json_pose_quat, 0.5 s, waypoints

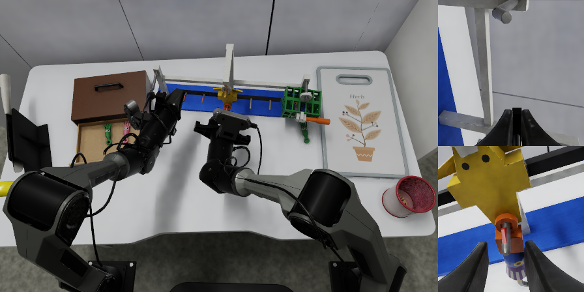R 409 15 115, 94 -4 -34, -15 -94 -31, 29. L 444 133 162, 92 -33 -18, 20 2 98, 7. Camera 3 -5 844, 40 4 -92, 0 -100 -4
{"right": {"position": [0.409, 0.015, 0.115], "rotation": [0.084, -0.803, 0.154, -0.570], "gripper": 0.029}, "left": {"position": [0.444, 0.133, 0.162], "rotation": [0.538, 0.610, 0.469, 0.344], "gripper": 0.007}}

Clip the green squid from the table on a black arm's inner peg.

{"right": {"position": [0.374, 0.002, 0.107], "rotation": [0.084, -0.801, 0.152, -0.573], "gripper": 0.030}, "left": {"position": [0.443, 0.132, 0.163], "rotation": [0.542, 0.608, 0.469, 0.343], "gripper": 0.000}}
